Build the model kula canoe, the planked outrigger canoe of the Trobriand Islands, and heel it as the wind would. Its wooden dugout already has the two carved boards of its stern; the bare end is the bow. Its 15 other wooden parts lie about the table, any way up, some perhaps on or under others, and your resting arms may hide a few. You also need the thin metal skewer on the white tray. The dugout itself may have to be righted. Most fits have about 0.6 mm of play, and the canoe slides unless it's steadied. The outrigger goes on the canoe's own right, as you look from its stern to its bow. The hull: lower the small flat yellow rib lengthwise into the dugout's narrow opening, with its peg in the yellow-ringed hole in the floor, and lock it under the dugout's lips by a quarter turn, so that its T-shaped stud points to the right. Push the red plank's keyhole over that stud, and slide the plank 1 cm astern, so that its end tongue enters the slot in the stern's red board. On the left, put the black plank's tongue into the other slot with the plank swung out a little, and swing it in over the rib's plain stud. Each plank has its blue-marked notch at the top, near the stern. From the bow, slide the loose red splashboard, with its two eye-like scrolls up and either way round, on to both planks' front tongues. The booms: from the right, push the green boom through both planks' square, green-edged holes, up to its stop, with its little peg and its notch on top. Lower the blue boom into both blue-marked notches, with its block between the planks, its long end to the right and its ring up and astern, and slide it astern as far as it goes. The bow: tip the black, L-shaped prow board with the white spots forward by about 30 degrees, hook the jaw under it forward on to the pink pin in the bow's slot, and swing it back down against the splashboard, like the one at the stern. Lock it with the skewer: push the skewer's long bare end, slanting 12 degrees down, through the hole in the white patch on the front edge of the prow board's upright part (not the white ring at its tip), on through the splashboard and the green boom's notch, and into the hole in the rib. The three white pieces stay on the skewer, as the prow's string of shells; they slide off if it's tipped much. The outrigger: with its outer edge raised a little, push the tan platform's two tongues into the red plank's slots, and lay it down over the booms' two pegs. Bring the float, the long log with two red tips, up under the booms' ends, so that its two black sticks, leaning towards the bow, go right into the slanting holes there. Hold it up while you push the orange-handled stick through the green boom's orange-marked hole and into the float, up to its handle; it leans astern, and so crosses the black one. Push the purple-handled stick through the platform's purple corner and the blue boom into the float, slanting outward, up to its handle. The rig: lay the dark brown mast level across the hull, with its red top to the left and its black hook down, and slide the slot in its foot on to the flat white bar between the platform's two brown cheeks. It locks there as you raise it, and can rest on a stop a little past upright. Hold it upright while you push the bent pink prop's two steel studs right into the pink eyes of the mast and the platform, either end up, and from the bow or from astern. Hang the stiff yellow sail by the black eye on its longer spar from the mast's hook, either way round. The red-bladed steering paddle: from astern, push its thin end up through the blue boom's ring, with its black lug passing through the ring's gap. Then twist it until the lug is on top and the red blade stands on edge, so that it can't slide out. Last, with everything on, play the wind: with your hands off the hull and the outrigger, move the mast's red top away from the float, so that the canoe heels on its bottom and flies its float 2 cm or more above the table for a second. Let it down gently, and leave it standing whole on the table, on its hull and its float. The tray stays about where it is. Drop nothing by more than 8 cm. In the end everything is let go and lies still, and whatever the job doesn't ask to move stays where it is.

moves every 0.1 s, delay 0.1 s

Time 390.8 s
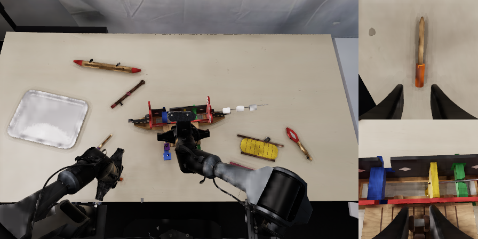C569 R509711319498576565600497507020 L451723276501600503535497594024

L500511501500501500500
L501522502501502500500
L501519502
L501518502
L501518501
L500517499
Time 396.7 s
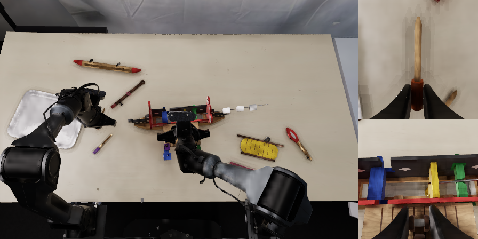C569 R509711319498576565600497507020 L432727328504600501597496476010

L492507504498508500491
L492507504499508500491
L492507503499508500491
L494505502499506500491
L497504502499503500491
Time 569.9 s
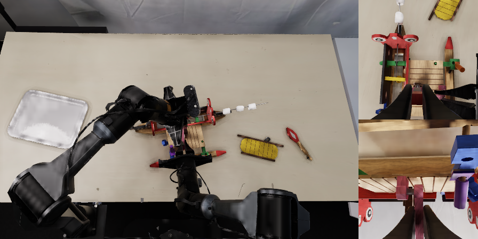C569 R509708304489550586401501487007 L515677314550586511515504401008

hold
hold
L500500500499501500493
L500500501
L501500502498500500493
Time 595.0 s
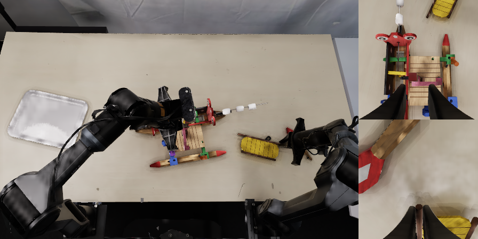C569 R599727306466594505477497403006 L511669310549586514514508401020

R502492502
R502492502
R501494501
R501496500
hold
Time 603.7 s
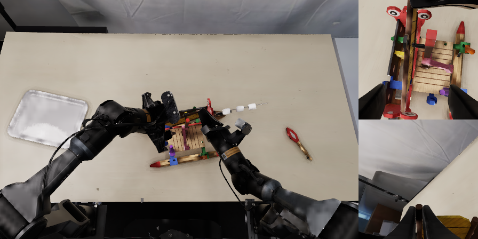C569 R523677319456512589551585514006 L502678313548585521527509404059

hold
hold
hold
hold
hold
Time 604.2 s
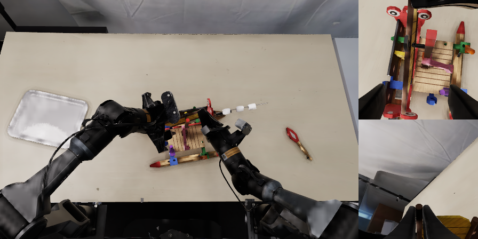C569 R523677319455512589551585514006 L502678313548585521527509404059

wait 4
R500500499500499499494
R500500497
R501501496
R501501496
R501500496
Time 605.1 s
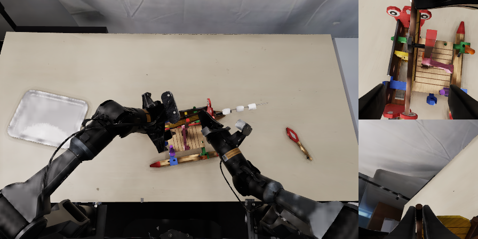C569 R523678317454513588551585514006 L502678313548585521527509404059

R501500496
R502500496
R502500497
R502499497
R502498498
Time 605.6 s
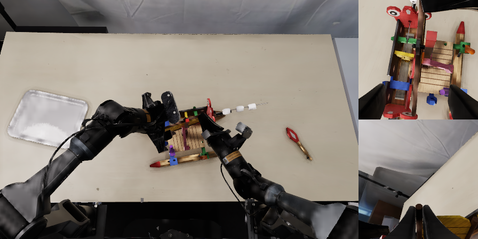C569 R523678315454514588551585514006 L502678313548585521527509404059

R502498500
R502497501
R501498501
R501498501
R501498501
R501498501
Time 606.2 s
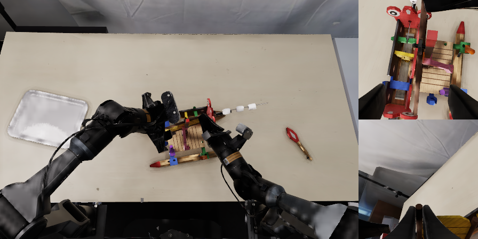C569 R523678315454513588551585514006 L502678313548585521527509404059

hold
hold
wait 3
R500501500
R500502500
R500503500500501500494
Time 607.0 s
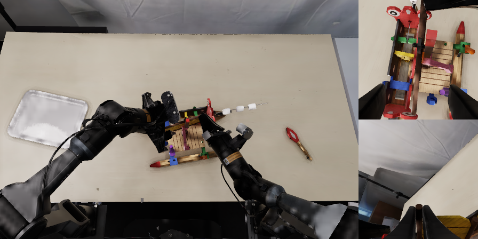C569 R524678315454512588551585515006 L502678313548585521527509404060

R500504501
R499504501
R499504500
R499504500
R499504500
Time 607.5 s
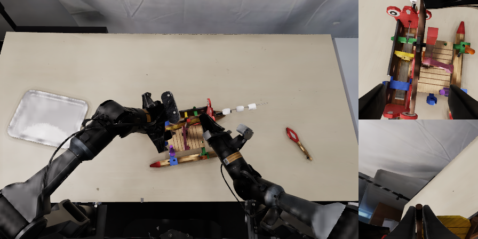C569 R524678315455512588551585515006 L502678313548585521527509404060

R499504500
R499503500
R499502499
hold
hold
hold
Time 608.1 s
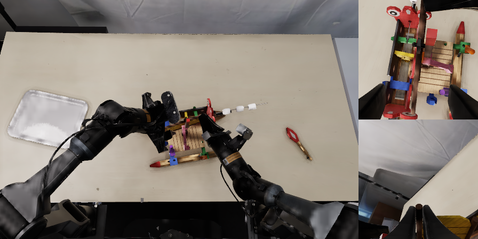C569 R524678315455512588551585515006 L502678313548585521527509404060

hold
R500501500500500500514 L493504498505504505500
R500501500500500500511 L487508496509508510500
R509505492499500497509 L482510496513511514494
R519509483497501493500 L482510497515513516494
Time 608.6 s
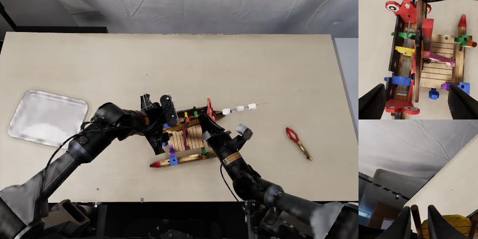C569 R524679315455512588551585514016 L499680312544587523523514404059

R526518482494500486505 L482508498516514516494
R529526485491499481500 L483507499516514516500
R526532489490498477500 L483505500516514515495
R523533492490497476500 L484504500516514515500
R519530498490497476500 L485503501516514515495
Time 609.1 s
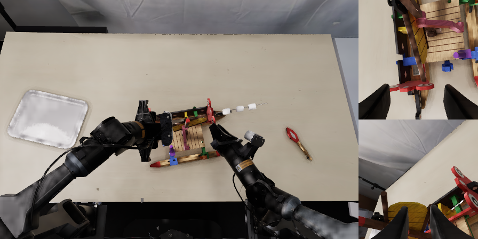C569 R534687309459529586568573507021 L492683310531589534500535406050

R516528502490496477500 L486502502516514515500
R514525507490496477506 L487500503515515515495
R513521512491495478506 L488499503515515515500
R514520514490494477507 L489498503516515515495
R515523514489493477505 L489497503516515514500
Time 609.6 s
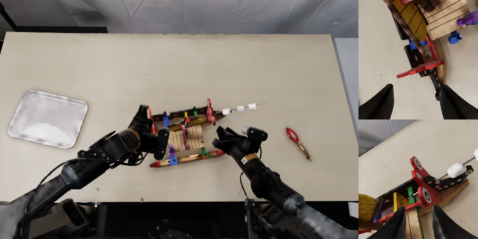C569 R542697311469552579587550501027 L486684309521587546473550418043

R518524512487492478506 L490496503516515514495
R521523511486492480500 L492495503516516514500
R524522509485491481505 L494495503516516514495
R526522508485490481500 L495494503516516514500
R528520507484488482500 L496493503516516514495
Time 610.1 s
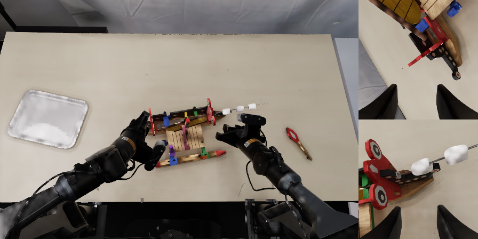C569 R551707316481574565597523502036 L482684309516579559448557437035

R530518507484487483500 L496492502516516514500
R533515508483486484500 L498491502516516514495
R535513508483486485500 L499491502516516513500
R538512508484485485505 L500491501516516513500
R541511507484485486505 L501491500516516513500
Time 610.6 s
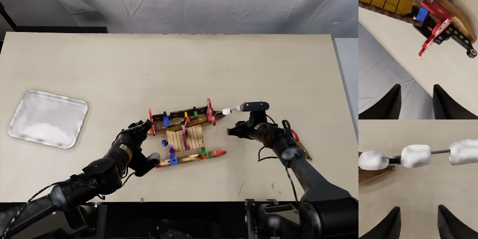C569 R564714320490589544599504515037 L480681309517569570427556462029

R530507503488489490500 L502493500512512510500
R531505501488490491500 L503493500511511509500
R536505500487490491500 L503493499512512509500
R534504500488491492500 L503493499511511508500
R536504498487492493505 L504493499511511509500
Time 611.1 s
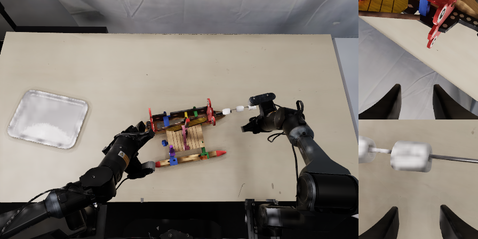C569 R578717323497596527595494530041 L480680308521560577415551483029

R540505496486492493505 L505493498511511509500
R540504495487492493500 L505493498511511509500
R541504492486492493500 L505493498511511509500
R543503489485492494500 L505493497512511509500
R543502488485493494500 L505493497512511508500
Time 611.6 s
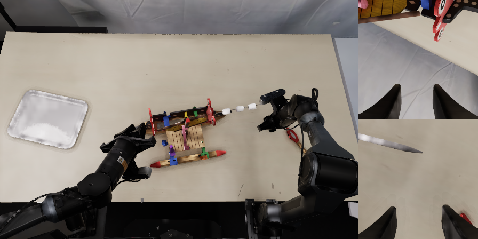C569 R593719323504599512591491541045 L481678307526553581409542501029

R531500490489495496500 L504494498509508506500
R525500490490496497500 L503496499505505504500
R523499490491496498500 L503497500503503503500
R523499490491497498500 L503498500502502502500
R521499490492498498500 L502498500
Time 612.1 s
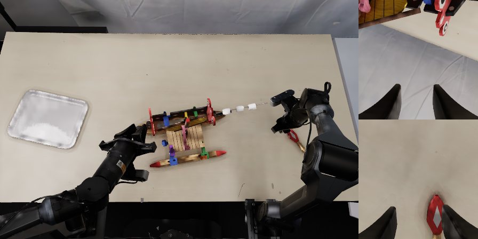C569 R605720321509600499587493548045 L481677306529548583408537511029

R518498491493498498500 L502498500
R515498492494498499500 L502498500
R513497492494498499500 L501499500
R512497493495499499500
R512498493495499499500
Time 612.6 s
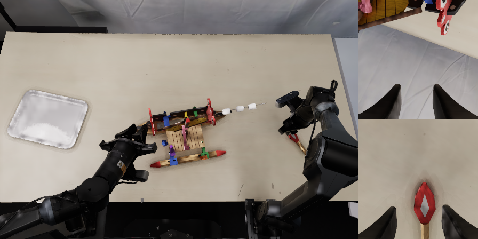C569 R610721319510599493586495551045 L482677306530548583408536512029

R512498493495499499500
R510498493496499499500
R507497494497500500500
R505497495
R504497496
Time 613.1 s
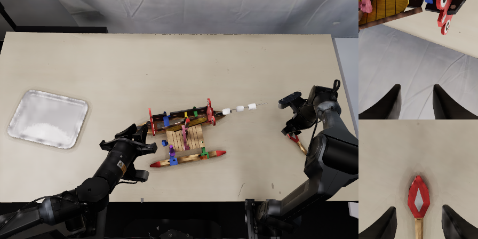C569 R613721318511599490585495552045 L482676306530547583408536513029

R503497496
R503497496
R502498496
R502498498
hold
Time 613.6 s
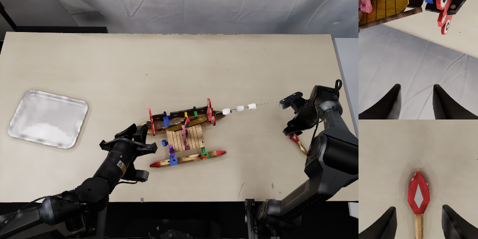C569 R613721318511599489586497552045 L482676306530547583408536513029

hold
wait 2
R501511498
R502522496
R502521497
R502521498
